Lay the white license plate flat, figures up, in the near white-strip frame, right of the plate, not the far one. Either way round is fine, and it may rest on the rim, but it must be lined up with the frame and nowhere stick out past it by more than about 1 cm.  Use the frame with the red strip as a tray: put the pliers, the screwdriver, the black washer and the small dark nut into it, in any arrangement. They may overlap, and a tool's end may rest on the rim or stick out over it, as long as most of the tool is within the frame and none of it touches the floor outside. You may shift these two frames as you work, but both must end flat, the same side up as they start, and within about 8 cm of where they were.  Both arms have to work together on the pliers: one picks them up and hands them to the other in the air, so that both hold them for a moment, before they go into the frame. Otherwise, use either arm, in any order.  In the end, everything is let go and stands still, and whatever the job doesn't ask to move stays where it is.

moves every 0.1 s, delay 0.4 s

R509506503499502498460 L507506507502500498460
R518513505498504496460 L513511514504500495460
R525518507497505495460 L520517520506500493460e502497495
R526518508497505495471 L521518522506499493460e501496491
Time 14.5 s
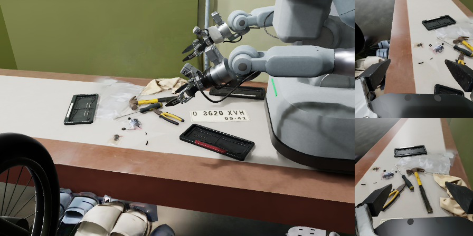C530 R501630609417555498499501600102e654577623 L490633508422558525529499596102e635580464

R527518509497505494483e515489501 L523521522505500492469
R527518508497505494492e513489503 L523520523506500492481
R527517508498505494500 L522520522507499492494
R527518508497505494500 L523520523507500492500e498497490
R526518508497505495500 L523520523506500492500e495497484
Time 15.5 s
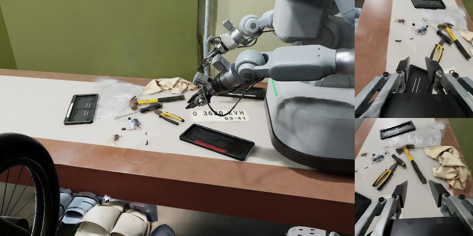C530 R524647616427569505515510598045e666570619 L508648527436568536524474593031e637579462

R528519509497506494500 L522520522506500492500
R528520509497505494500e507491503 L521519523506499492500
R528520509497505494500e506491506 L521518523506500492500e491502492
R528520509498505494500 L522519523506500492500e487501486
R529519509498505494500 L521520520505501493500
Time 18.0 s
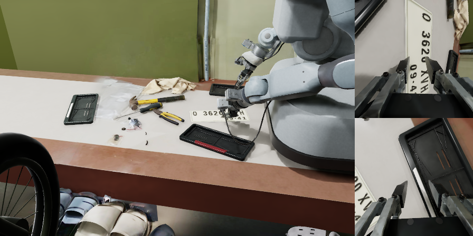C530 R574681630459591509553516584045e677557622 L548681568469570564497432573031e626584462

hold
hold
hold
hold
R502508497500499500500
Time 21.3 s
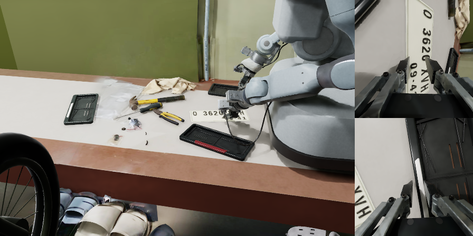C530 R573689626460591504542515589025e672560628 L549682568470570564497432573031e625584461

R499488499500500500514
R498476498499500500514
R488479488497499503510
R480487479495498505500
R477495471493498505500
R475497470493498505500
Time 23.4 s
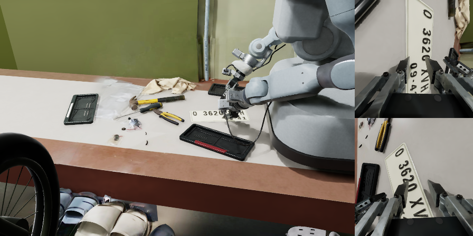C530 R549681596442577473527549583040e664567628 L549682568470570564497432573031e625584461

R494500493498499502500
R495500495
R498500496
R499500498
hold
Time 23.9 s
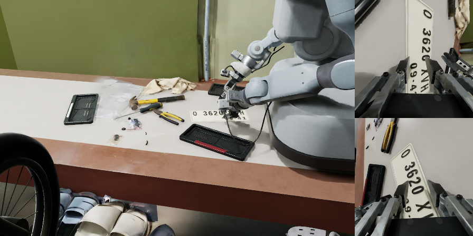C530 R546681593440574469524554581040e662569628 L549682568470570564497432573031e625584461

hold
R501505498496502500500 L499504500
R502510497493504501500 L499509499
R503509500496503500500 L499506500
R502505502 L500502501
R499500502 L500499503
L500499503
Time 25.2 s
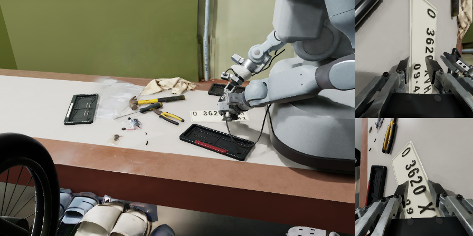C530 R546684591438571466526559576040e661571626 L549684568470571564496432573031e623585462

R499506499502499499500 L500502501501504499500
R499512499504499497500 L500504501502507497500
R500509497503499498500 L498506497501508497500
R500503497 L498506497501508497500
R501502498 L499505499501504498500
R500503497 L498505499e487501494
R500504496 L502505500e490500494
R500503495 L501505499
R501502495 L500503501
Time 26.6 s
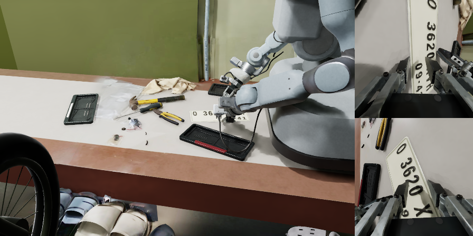C530 R546688590440574468527556579040e659573625 L549687570481569570502429571031e613587459

R502495492 L502496502
R501493492 L502493502
R501491492 L501490503
R501489493 L501488505
R501492493 L501491505
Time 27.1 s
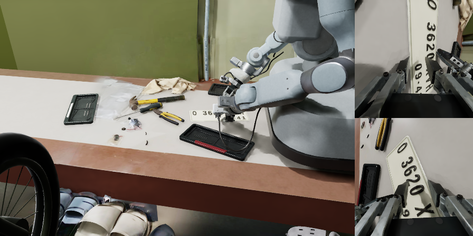C530 R546688590440574469527555579041e660573625 L548687570481570569502430571031e612587459

R501496493 L501494504
R501498492 L501495504
R501498492 L501496504
R501498492 L501496504
R501498492 L501496504
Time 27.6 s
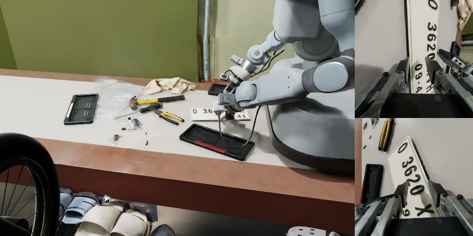C530 R546685590440574469527555579041e661572625 L548685570481570568502430572031e613586458

R501498493 L501496504
R501498493 L501496504
R501499493 L501497504
R501499493 L501497504
R501499494 L501497504
R501499494 L501497504
R501499493 L501497504
R501499493 L501497504
R501499494 L501497504
R501499494 L501497504
R503495496498500500500 L503493507501501500500
R505490499498501500500 L504489511501502500500
R507489505499503500500 L506487516501503500500
R508490509499504500500 L507488520502504500500
R510494515499505500500 L508491526502505500500
R512497519499506500500 L510493530502505501500
R515499522499506500500 L513496533502505500500e486506510
R516499523499506501500 L514497534502506500500e483507511
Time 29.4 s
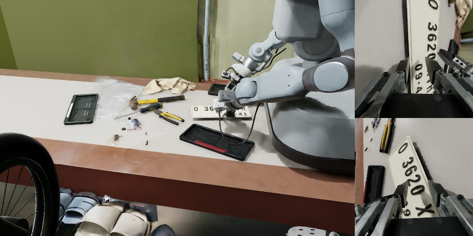C530 R548683592439574471530555578042e664569625 L550682573483571569503431572031e612586458

R516499524499507501500 L514497535502507500500
R518500525499507500500 L516497536501506500500
R518500525499507500500 L516497536501506500500
R517500525500507500500 L516497536502506499500e484506516
R516500524500506500500 L516497535502506499500e481506515
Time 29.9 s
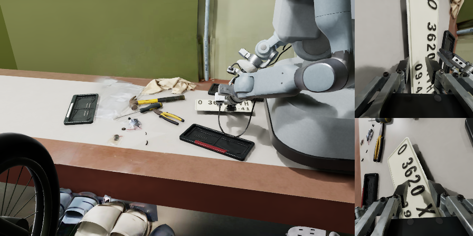C530 R554682605436574478538556574042e669564625 L555681585488570571510430571031e607589463

R516500524499506500500 L516498535501506500500
R516500525499506501500 L517497535501505500500
R516500525499506501500 L518497535502505500500
R517501525499506500500 L519497535502505499500e484504520
R516500525500505500500 L518497536502505499500e482503521
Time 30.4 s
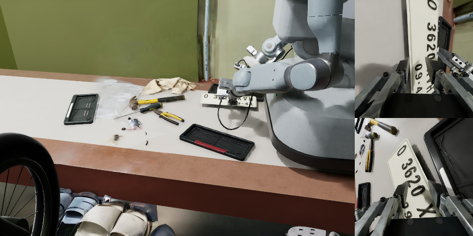C530 R563682620434574487548555568042e674559625 L561681600495569572517430569031e601592471

R515500524500505501500 L517497535501505500500
R513500520499504501500 L516497531501504500500
R510500513499503500500 L513497523501503500500
R507500510 L511497520e488500511
R505499508499501501500 L510497518502502499500e486500509
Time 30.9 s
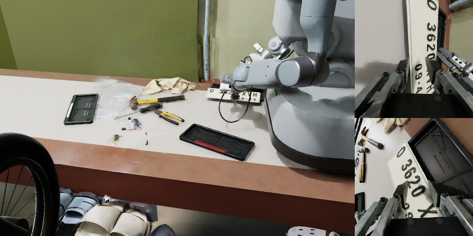C530 R571682635432573495555555562042e677555624 L568682615501569573522429567031e596594481

R505499507e502500496 L509496516502503500500
R504500505499501500500e502501495 L508496514
R503500504 L507496513
R502500502500501500500 L506496511e490500506
R502500501 L506496511e488499505
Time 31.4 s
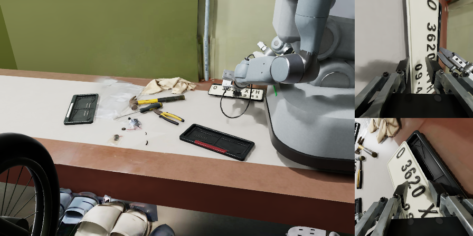C530 R576682643432573498558556559042e678553625 L573682623504569573524429566032e592594488

R502500501499501501500 L505497510501502500500
R503500502 L506497511
L504496509
R500500498 L504495507
R498499496 L502495506
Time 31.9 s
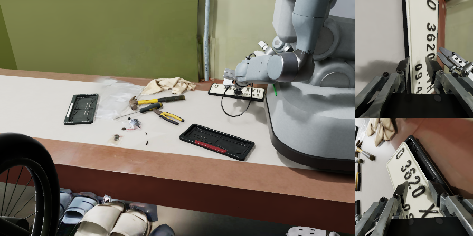C530 R578682647432573500560555558042e679553624 L575682626504568573525429565032e589594490

R498499496 L502495506
R498499497 L502495506
R498499497 L502495506
R498499496 L502495506
R498499496 L502495505
R498499497 L502495505
R498499497 L502495506
R498499496 L502495506
R498499496 L502495506
R498499497 L502495506
R498501499 L502497507
R498503501 L501498508
R497504501 L501499508
R498504500 L501500506e491499504
R500503503 L499501502e488499501
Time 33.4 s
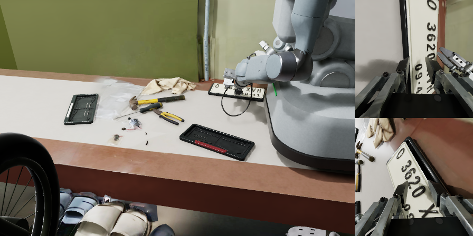C530 R579683648432573500560556557042e679553624 L575682628505568573525429565032e588594491

R501501506 L496501499
R502499509 L496502498
R502497511 L498503498
R503496513 L499504497
R503498510 L498504497e491499499
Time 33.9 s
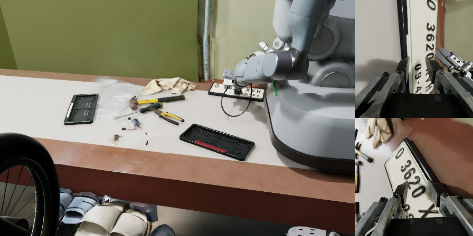C530 R579684650431573500560556557042e678554624 L575683629505567574525428564032e586594492

R502500507 L498504498e490499500
R501500505 L497506497
R501500505 L499505499
R501500505 L501502502
R501500505 L501501504
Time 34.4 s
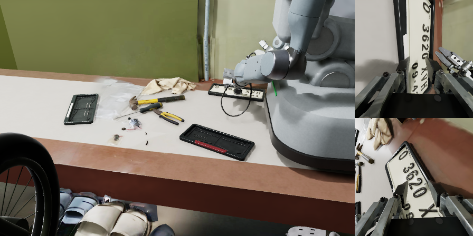C530 R580683652431573499559557557042e678554626 L575682630506566575525427563031e584594493

R501500504 L502501505
R501501503 L501501503e492499503
R501501502 Le492499501
L499501499
L499502498
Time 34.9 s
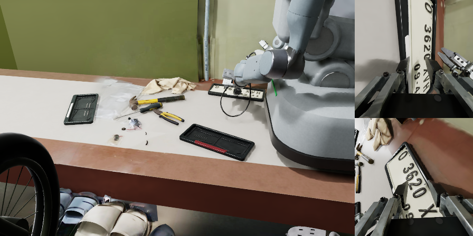C530 R580683653431573499559557557042e678554626 L575683631505567574525428564031e583594494

L499502498
L499502499
hold
hold
hold
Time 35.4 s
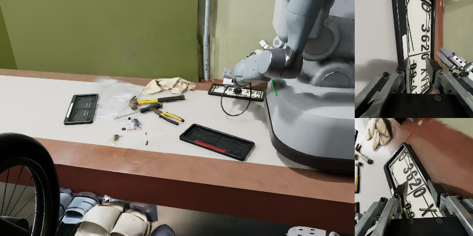C530 R580683653432573499560557557042e678554626 L576683632505567574525427564031e582593494

hold
R494495497 L494490495
R489490493 L488481490
R485487490 L482474486500500500524
R486488489500500500500 L481473485500499500524
R484489486502499498531 L480478480499498500518
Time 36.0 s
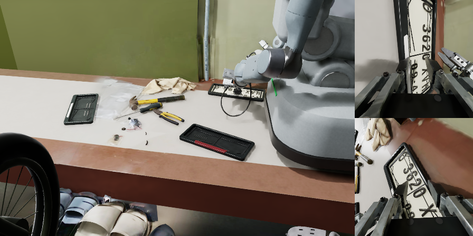C530 R580683653432573499560556557042e678553626 L575683631505568573525428565031e581593493

R481490484503498497531 L481484476497497499505
R474492478505496495522 L481489473496496499500
R471496475507495493506 L481490474497495499500
R466495471508494493500 L483492472497496498500
R466495471508494493500 L484493471496496498500
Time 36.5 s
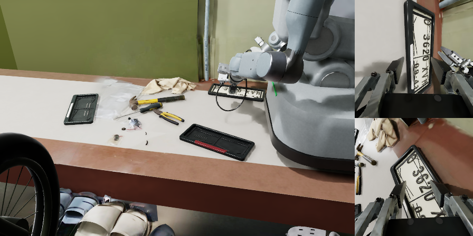C530 R573678650434575501561553559058e678553626 L567675621504570571523430568054e578592482

R466495471508494492500 L482493472496495499500
R466496472508493492500 L483492473496496499500
R465496472508493493500 L483493471496496499500
R467497473508494492500 L482493471496495499500
R467497472508494492500 L483493471496495499500
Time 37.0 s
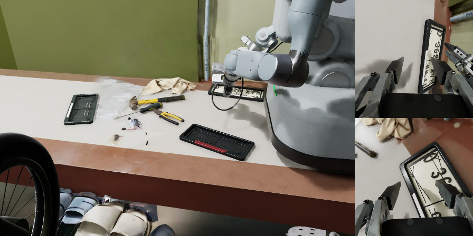C530 R561677640446584508562533572071e673559625 L557672606501576565516436575054e578590471

R466496472508494492500 L483493472496496499500
R467496472507493492500e459526502 L483494472496496499500
R467497473506492492500e454524507 L482494472495496499500
R468497477506491491500 L481493471495496499500
R468497476504491490500 L480492472496495499500
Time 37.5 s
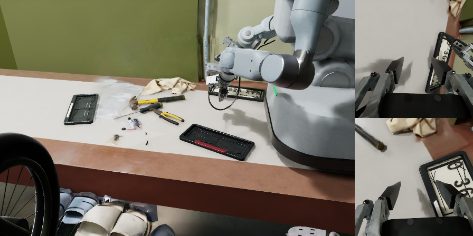C530 R546677629459590518557510582071e659573623 L548670590498581558508442581054e578587462

R468495476502491489500e441514515 L480493471496495499500
R467494478501490489500e427502541 L481494471496496499500
R466491486500487488500 L480494471496496499500
R468491486497487487500 L480494471495495499500e502495489
R468489491495488489500 L480493471495495500500e502495490
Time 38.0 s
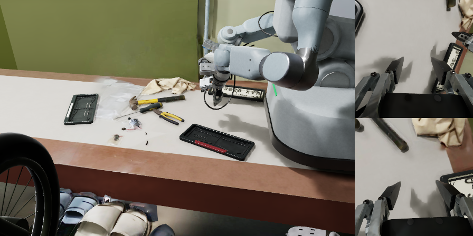C530 R531675617473594521545493589071e636584624 L539668575496587550500450587054e577584455

R470490492494489491500e423457542 L483494472496496499500
R473496487497495499500 L483495470496496499500
R473500482500500506500 L480494470496496499500
R484508467499505509500e488505489 L480494470495495499500
R483509467501509513500e491508486 L480494470495495500500
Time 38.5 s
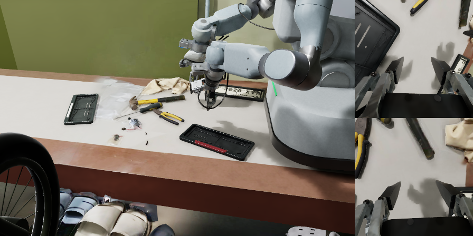C530 R516671607490599509524493597071e600578644 L530666559494591541491458590054e576581449

R485510468503509515500 L481494471496496500500
R488512465503509515500 L480494470495496499500
R491513466503509514500 L480494470495495499500
R491512468503509514500 L480495471496495499500
R497509480501505508500 L487498481497497500500
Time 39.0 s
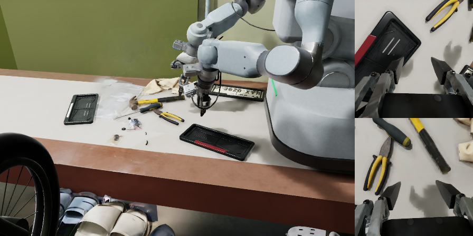C530 R502672598475596512533496594071e587575645 L521664544493594533483466593054e574577444

R499509483501504506500 L488498483497498500500
R492507485503506508500 L490498483497498499500
R496509477502505507500 L487497481497497500500
R499507487501504505500 L491498488
R499507492501503504500 L494498490499499500500
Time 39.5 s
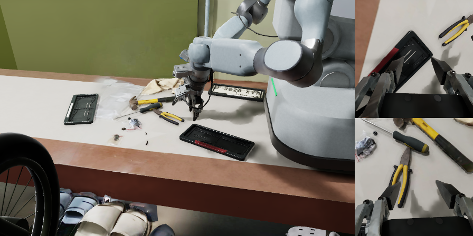C530 R495675585455587522546501589071e587583631 L513662531493596526476474593054e572574440

R498505490502503504500 L495498491499499499500
R499505488501502503500 L494499492498499500500
R500505490501502503500 L494499493
R499504493501502503500 L495499493499499500500e494494496
R500504490501502502500 L496499493e493493495
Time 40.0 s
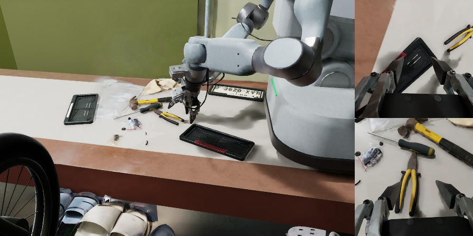C530 R492677579447580529553505584071e586586622 L509661525493597522473477594054e571572438

R499504492501502503500 L495499493499499500500
R500503493 L497500496
R502503496 L498500498
R501502497
R501501496
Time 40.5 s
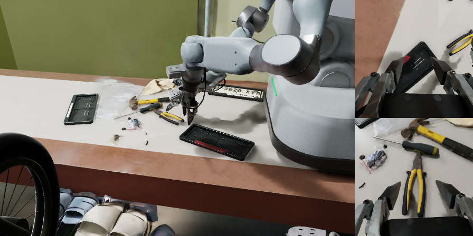C530 R490678576443576533557506582071e585588615 L507661521493598520472479594054e569570437

R501500496
R501500497
R501500498
R501500498
R501500498
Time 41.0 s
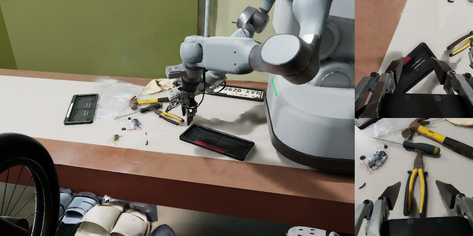C530 R490679575443575534557507582071e585588614 L507661521493598519471480594054e569570437

hold
hold
hold
hold
R498509501
R497515502
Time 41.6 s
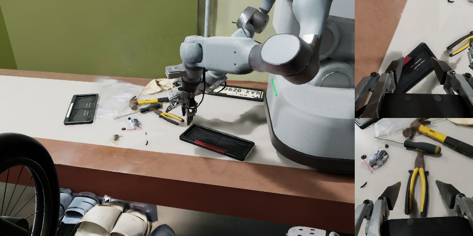C530 R490679574443575533557507582071e585588613 L506661521493598519471480594054e569570437

R497517505
R496512505
R496509503
R497508502
R498508503
R498507503e491497499
R498507503e490497499
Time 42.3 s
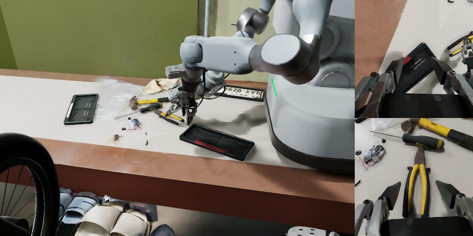C530 R489685574443575533557507582071e584589611 L506661521493598519471480594054e569570437

R495506503
R498505503500501500460
R499501501500501500460
R498499501500501501460
R498500502500501500460
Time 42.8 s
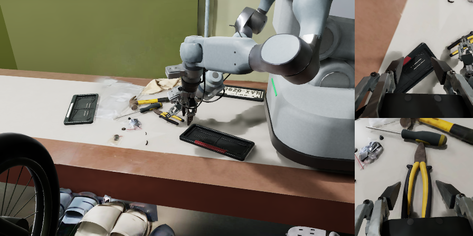C530 R488689575443575533557507582071e582588609 L506661521493598519471480594054e569570437

R498500502500500500460
R498499502500500500460
R498499502
R498500502
R498500502
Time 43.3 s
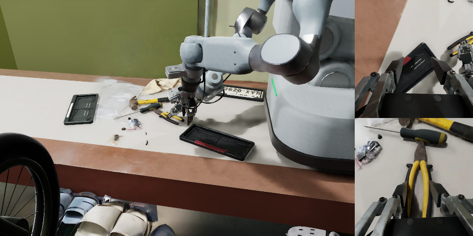C530 R488690575443575534558507581043e582588609 L506661521493598519471480594054e569570437

R498499502
R498499502
R498500502
R498500502
R499499502
R499499502
R499500502
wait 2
R499488501 L500500505
R499476501 L499501510
R502467494501494501490 L499501518
R506465486501489501490 L498502519
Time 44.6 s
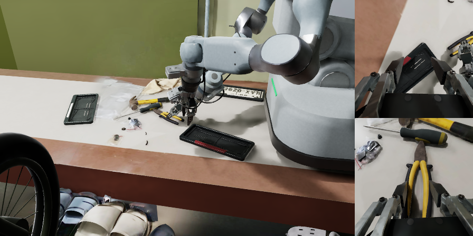C530 R488690575443575533557507582043e582588610 L506661521493598519471480594054e568570437

R514477483502485500490 L498502520
R517487481503482499490 L498502519
R520494482503480499490 L498502520
R520495482503480499490 L498502520
R521496483503481499490 L498502520
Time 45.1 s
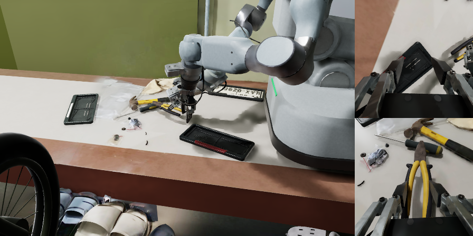C530 R490678575441574531550504587043e583586618 L506661527493598519471480593054e567573441

R519495482503481499490 L498502519e489503513
R518494483503481499490 L498502519e488502513
R518494483503481499490 L498501520
R519495483503481500490 L499502521
R519495484503481500490e503492516 L498502520
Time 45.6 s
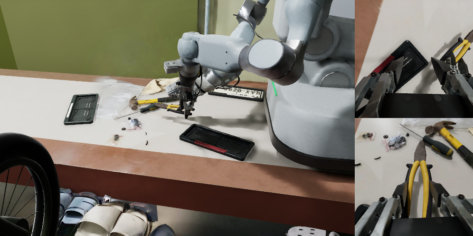C530 R498676568434574514518497598043e586583630 L505662536493598519471480593054e563576449

R513497489502488499490e504496509 L499501512
R512497490501490499490 L499501510
R512496489502489499490 L499502510
R512497491502489499490 L499501512e491498507
R507496491501493500490 L499500507e491496503
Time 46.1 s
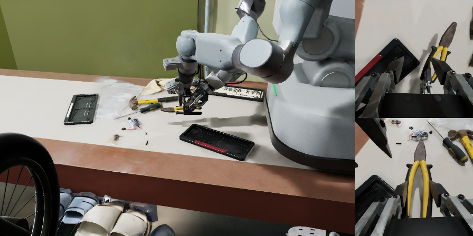C530 R506674562433575498486491599043e586578639 L504663545493598519471479593054e559578455

R507497493501494500490 L499500505
R508497492501493500490 L500501504
R508498493501493500490 L501501505
R507498493501493500490 L500500506
R508497493501493500490 L500500506
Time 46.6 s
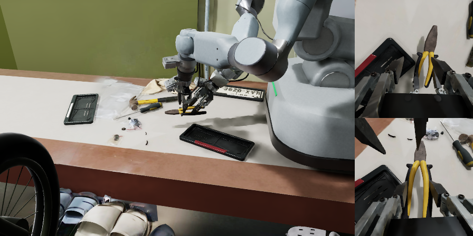C530 R510673559435576490471488595043e585576643 L503663548493598519471480594054e557578458

R506497495500496500490 L500500505e493496500
R504498496 L501500503e493496499
R502499496
R501499496
R501499496
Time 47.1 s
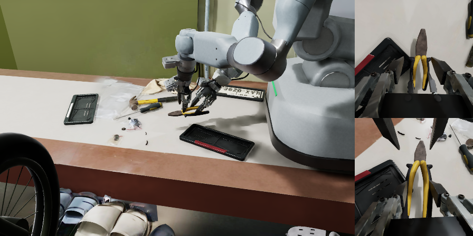C530 R513672557437576485461486591043e584574645 L503663550493598519471480593054e556578459

R501499497
R501499497
hold
hold
hold
hold
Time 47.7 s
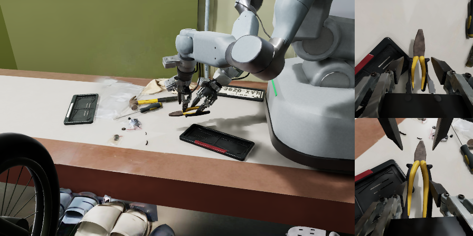C530 R514672556437576484460486591043e584574645 L503663550493598519471480594054e555577458

L496508502
L494514503
L494516502
L496510501
L498508501
L499508501
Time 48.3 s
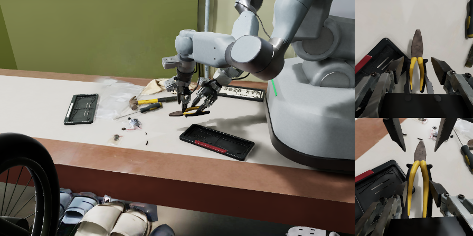C530 R514672556437576484460486591043e584574645 L502665551493598520471479593054e554577459

L500509501
L500509501
L500509501
L500509501
L501507501
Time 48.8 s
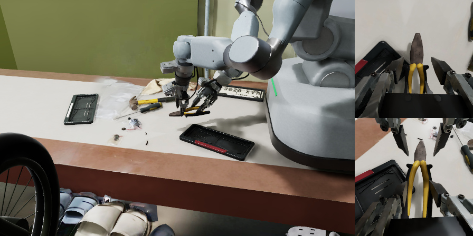C530 R514672556437576484460486591043e584574645 L500669552493598520471479593054e554578462

L501504500499501500460
L501502500500501500460
L501501500500500500460
L500501500500500500474
L500501500500500500473
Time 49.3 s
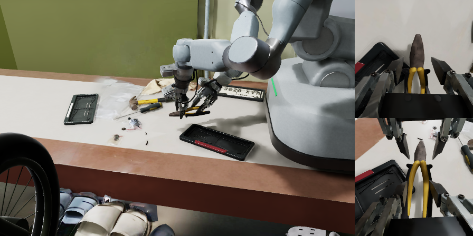C530 R514672556437576484460486591043e584574645 L500672553493598519471479594050e554578463

L500501500500500500473
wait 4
R500500500500500500536
R500500500500500500536
R500500500500500500532
R500501503501500500514 L500498501
